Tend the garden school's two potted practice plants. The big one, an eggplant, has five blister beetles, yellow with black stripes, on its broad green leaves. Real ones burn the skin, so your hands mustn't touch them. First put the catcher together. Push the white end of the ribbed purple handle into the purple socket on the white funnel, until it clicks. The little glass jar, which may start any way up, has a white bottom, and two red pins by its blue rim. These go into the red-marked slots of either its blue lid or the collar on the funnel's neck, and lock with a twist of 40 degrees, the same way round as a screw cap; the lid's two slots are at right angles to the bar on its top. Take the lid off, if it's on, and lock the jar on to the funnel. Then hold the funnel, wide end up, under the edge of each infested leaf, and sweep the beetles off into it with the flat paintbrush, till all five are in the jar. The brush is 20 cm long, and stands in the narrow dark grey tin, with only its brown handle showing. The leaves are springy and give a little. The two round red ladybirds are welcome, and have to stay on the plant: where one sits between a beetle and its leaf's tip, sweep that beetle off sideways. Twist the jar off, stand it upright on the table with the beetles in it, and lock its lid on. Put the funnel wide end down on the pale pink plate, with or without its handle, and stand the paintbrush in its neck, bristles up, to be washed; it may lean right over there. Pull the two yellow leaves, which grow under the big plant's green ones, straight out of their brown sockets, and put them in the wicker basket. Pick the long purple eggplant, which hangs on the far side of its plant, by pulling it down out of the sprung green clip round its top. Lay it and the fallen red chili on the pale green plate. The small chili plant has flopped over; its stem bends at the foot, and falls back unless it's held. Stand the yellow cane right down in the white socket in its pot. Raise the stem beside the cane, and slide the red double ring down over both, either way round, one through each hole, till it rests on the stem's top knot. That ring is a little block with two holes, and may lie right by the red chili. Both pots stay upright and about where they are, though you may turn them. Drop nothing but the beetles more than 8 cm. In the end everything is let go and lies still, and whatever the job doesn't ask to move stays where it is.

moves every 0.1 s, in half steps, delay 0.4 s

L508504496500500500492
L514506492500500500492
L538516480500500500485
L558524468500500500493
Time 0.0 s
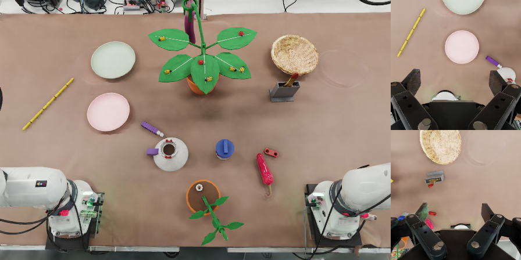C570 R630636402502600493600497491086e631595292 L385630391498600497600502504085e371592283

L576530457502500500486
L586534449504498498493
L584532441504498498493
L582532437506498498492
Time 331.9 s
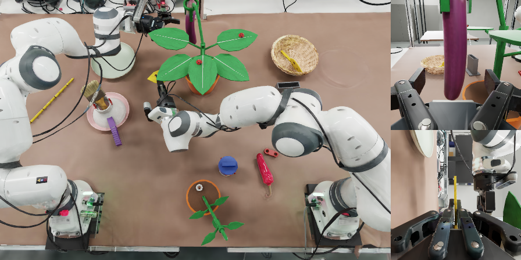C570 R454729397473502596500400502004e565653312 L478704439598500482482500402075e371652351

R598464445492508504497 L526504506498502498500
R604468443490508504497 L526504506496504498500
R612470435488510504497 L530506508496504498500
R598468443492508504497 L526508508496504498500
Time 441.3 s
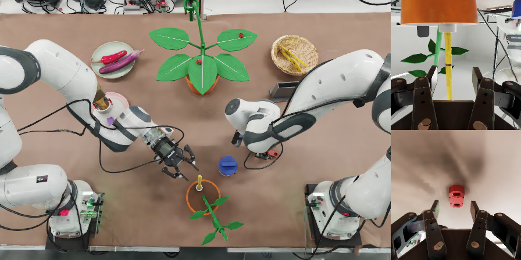C570 R579758318559577477537499593053e605608309 L492723287572505431569498572046e375623336

R496516500 L461480416524456484500e498462464
R496516500 L475478424524456482500
R496516500498498498460 L495472430524454480500
R496514500498498498460 L514468432522454478500
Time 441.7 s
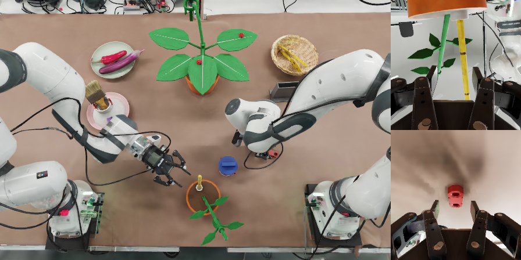C570 R579758318559577477537499593053e605608309 L486719280582501443556487582046e370620334

R496510502498500498460 L526470432520454478500
R494506504498500500462 L532474434518454480500
R492504506498500500476 L532490444518450486500
R492504506498500500476 L530500452518448490500e600656563
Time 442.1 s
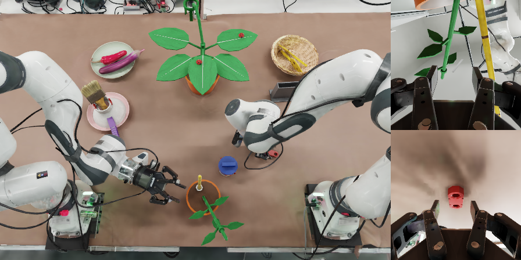C570 R579759318559577477537499593045e604608310 L484715268592496462535472589046e372621334

R494504504498500500476 L528512458520446494500e610670549
R494504504 L530520462522446498500
R494504504 L532526470522448502500
R494504504 L532528474520452504500
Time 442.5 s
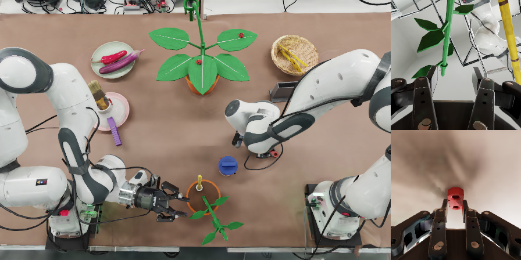C570 R579760317560577477537499593024e604609311 L489710257597486480513459590046e384632340

R494504504 L528528480518460506500
R494504504 L520524492514470506500
R494504504 L516518500512474506500
R496504502 L512512506512476506500e530552484
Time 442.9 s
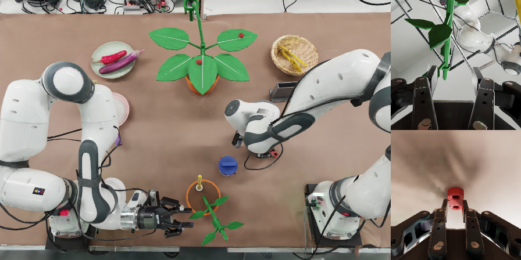C570 R579760317560577477537499593024e604609311 L492709250598481501489450586046e401653344

R496504502 L510508508514476506500e530544482
R498504500 L508508502514478506500
R498504500 L506508502510480506500
R498504500 L506508500510482504500
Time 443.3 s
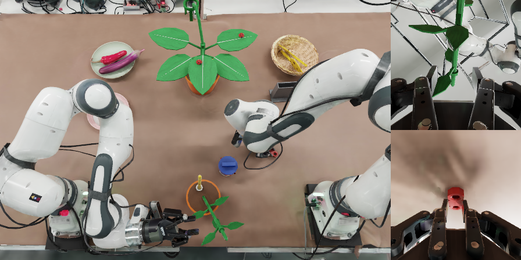C570 R579760318560577476537500593024e604609311 L496712245597480513478445581046e413668340

R498504500 L506508500510482504500
R498504500 L502506504508486506500
R498504500 L500506506506490506500e520494484
R498504500 L498504510504492506500e512486490
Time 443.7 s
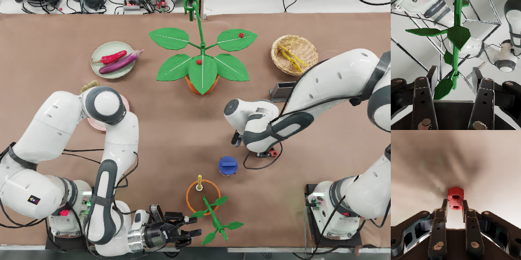C570 R579760318560577476537500593024e604609311 L497712245596479519472442577046e417674337

R498504500 L496500514504492506500
R498504500 L496498514504494504500
R498504500 L496496514504494504500
R498504500 L496498512504494504500
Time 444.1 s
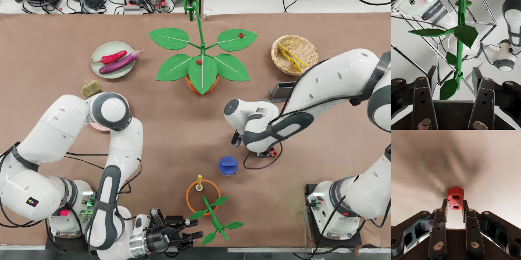C570 R579760318560577476537500593024e604609311 L498713243595478523468441574046e421678334

R498504500 L496498512504494504500
R498504500 L496498512504494504500
R498504500 L496498512504496504500
R498504500 L496498512504496506500
R498504500 L496498512504496506500
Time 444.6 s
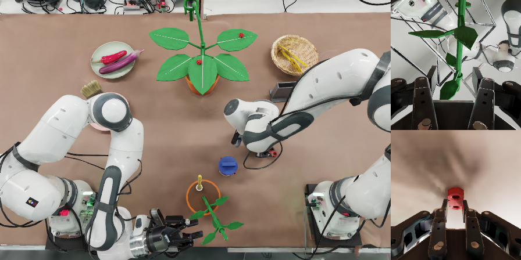C570 R579760318560577476537500593024e604609311 L498713243595478524468441574046e422678334

R498504500 L496498512504496506500
R498504500 L496498512504496504500
R498504500 L496496512504496504500
R498504500 L496494510504496504500
R498504500 L496492510504496504500
R498504500 L496492510504496502500
R498504500 L496490508
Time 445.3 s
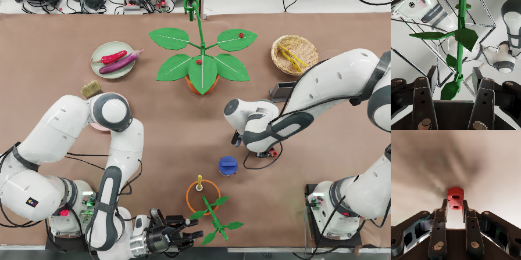C570 R579760318560577476537500593024e604609311 L498714243595479524468440574046e422678333

R498504500 L496490508
R498504500 L496490506
R498504500 L496490506
R498504500 L496490506
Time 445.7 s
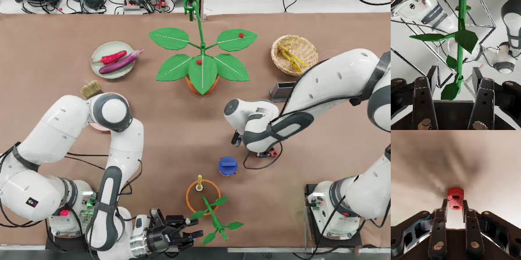C570 R579760318560577476537500593024e604609311 L499714244595479525468440573046e422678333

R498504500 L496490504
R498504500 L494490502
R498504500 L494490502
R498504500 L494492502
R498504500 L496494502
R498504500 L496494502
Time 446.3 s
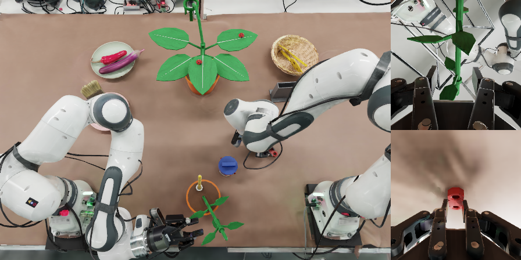C570 R579760318560577476537500593024e604609311 L499714244594480526467439572046e422678333

R498504500 L496494502
R498504500 L496494502
R498504500 L496494502
R498504500 L496494502
R498504500 L498494502
R498504500 L498494504
R498504500 L500496504
R498504500
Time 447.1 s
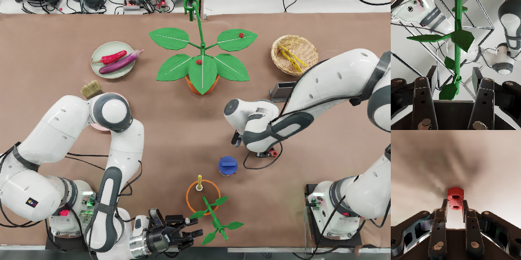C570 R579760318560577476537500593024e604609311 L498714244594480526467439572046e423678333

R498504500
R498504500
R498504500
R498504500
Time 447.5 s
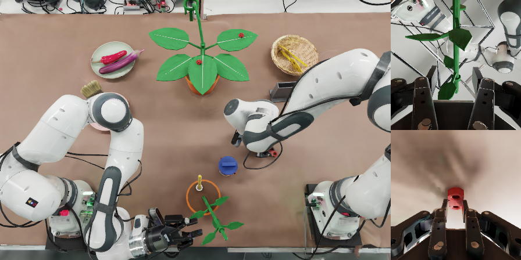C570 R579760318560577476537500593024e604609311 L498713244594480526467438572046e423676333

R498504500
R498504500
R498504500
R498504500
R498504500
R498504500
R498504500 L504500502
R498504500 L508500502
R498504500 L520496506
R498504500 L532494508
R498504500 L548490512
R498504500 L560490516
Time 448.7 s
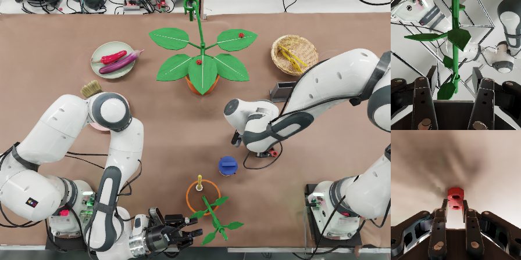C570 R579760318560577476537500593024e604609311 L498713245594479526467438572046e423676333

R498498500 L566490518
R498492500 L570490517
R498474500 L566492516500502500500
R498456498 L562492514
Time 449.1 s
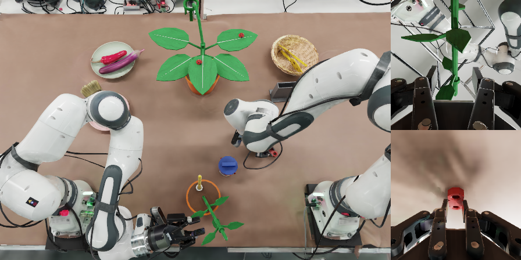C570 R579760318560577476537500593024e604609311 L501712245595480526468438572046e422674334

R498430494 L550494510
R496406490498502500490 L540496508
R486388480498506500490 L528500506e492518506
R476376472498508502490 L520502504e492522506
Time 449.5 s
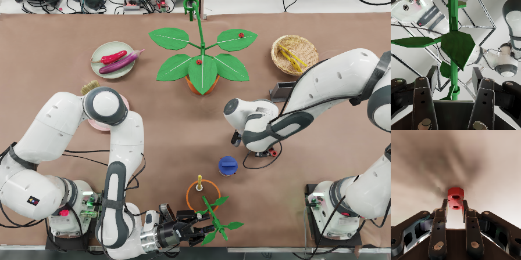C570 R578759319560577476537499593024e604609311 L509710248595481525468438572046e420672335

R476388470500508502490 L518504504
R470392464498508502490 L516502504498500498477
R466398460498512502490 L516502502498500498477
R460398456496514502490 L514500502498500498479
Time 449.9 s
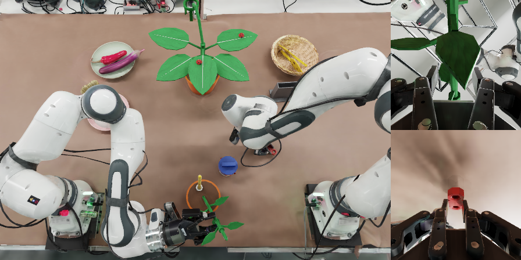C570 R575752319560576475539499592024e605607308 L512709249595481525469438572046e419671336

R468416462496512502490 L514500502498500498495
R466416460498512502490 L514500504498498498493
R462414456498514502490 L514500504498498498493
R456404450498516500490 L514500506496498498493
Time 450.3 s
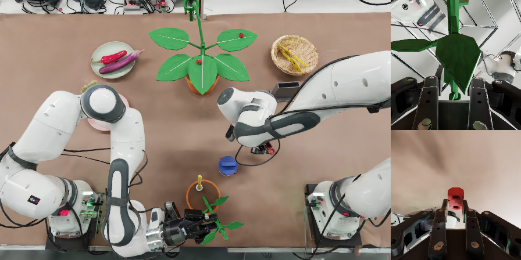C570 R569740316558577473544499590024e607602300 L513709249595481524469438572026e419671336

R464416456500514500490 L514500506
R462412454500514500490 L512498510494498496500
R460410450500516500490 L510496512490498494500
R456404444500518500490 L508494516488498494500
